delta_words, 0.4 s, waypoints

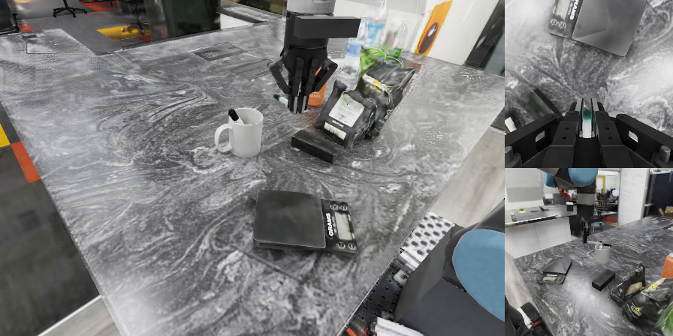R 100 247 484, 2 100 -8, -97 0 -23, 9. Camera 427, 3 65 76, 100 -5 0

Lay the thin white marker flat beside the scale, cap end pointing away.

R right 61 down 45 near 33 tipaway 12 ccw 34 tipleft 7 close 9
